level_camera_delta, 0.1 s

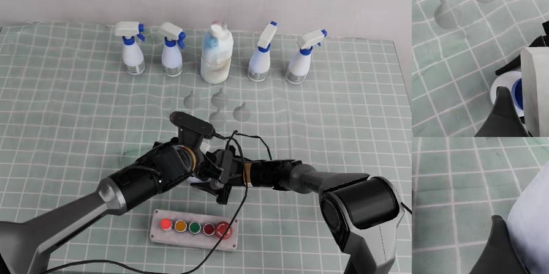R 7 816 306, -88 44 17, 19 0 98, 56. L 1 691 298, 23 85 47, 90 0 -44, 45. Camera 861, 3 90 44, 100 -3 0

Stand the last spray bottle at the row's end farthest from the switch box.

R510478519499504501489 L499494496501501499501
